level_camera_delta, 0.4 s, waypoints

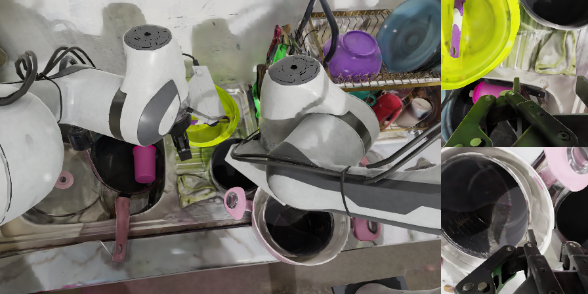R 163 628 237, 13 99 -9, -72 16 68, 25. L -57 639 326, 9 100 -1, 30 -3 -95, 66. Camera 809, 5 89 45, 100 -6 0

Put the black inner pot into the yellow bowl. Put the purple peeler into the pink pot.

R497518473497486499499 L514513606500518514492
